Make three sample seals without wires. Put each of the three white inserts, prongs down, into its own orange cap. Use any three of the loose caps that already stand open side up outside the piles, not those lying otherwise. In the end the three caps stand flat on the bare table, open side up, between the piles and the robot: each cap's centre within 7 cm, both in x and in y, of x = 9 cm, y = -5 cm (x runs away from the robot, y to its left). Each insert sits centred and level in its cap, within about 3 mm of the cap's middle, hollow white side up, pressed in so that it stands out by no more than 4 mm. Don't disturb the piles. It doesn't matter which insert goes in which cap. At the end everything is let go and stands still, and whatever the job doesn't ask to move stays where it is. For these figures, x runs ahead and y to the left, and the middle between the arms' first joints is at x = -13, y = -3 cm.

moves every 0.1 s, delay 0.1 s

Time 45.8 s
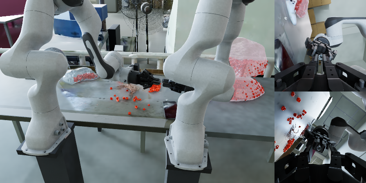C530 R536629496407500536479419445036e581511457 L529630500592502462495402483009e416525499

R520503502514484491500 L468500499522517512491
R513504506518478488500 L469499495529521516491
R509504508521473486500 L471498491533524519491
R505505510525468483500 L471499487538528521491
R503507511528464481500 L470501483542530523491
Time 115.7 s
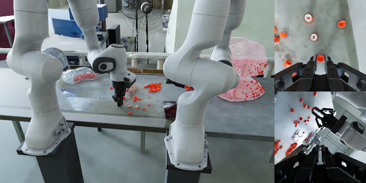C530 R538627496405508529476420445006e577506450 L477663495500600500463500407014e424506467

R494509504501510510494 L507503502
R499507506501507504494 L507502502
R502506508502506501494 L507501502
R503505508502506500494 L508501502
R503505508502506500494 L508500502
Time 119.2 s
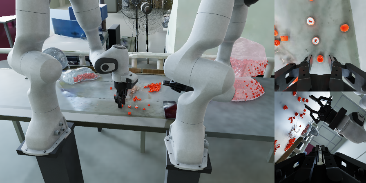C530 R537629497407500537479418447006e584512457 L479664495500600500465500406036e426506467

L500465502496500498500
L503456505491496495500
L505451508487493493500
L511449508481488490500
L518448508476485487500
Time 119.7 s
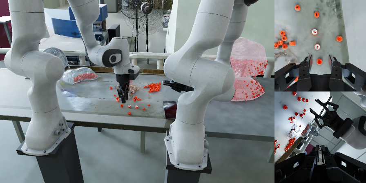C530 R537629498407500537479418447006e583512457 L484653494507599488473490404036e421503461

L526451508470481483500
L533454508466478480500
L538461509462474477485
L541467511460472476485
L543478512458471474486
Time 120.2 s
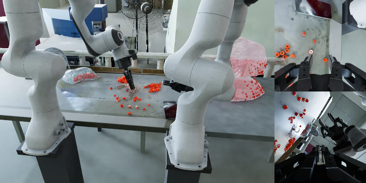C530 R537629498407500537479418447006e583512457 L496635495537582457498454411029e417502460

L546487513457471473500
L546496513458472473500
L545501514459473474500
L543502513463475475500
L542500513467476477500
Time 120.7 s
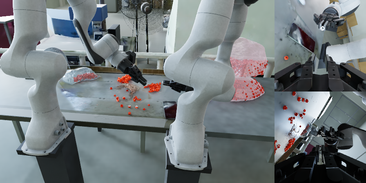C530 R537629497407500537479418447006e583512457 L512629498575538447508414449021e416509479

L540498510473479479500
L539495508478482482500
L533493505485487486500
L528492504491491489500
L519491505497494491500
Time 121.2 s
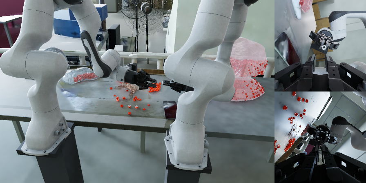C530 R537629497407500537479418447006e583512457 L526631498591507459500401483021e417522496

L512490505500496493500
L507491506502498494500
L504491505503498495500
L503492505503498495500
L503492504503498495500
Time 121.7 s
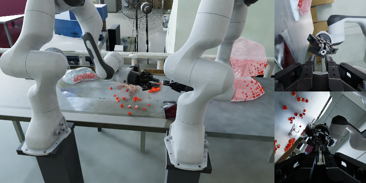C530 R537629497407500537479418447006e583512457 L529631498592503462498401486021e418525498

L502492504502498495500
L502493503502499496500
L500496503501499497500
L500498503
hold
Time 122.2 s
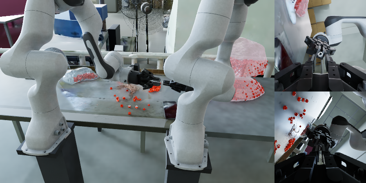C530 R537629497407500537479418447006e583512457 L530629499593501463494401484021e418525498

hold
hold
hold
hold
hold
